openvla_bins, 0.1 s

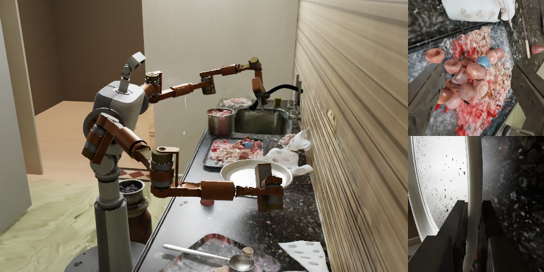R 204 205 1451, -2 25 97, 5 97 -25, 5. L 320 -163 2209, -1 84 -54, -39 -50 -77, 38. Camera 817, 0 -94 -34

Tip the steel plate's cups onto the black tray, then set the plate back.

126 140 115 120 128 128 0 128 128 128 128 128 128 115
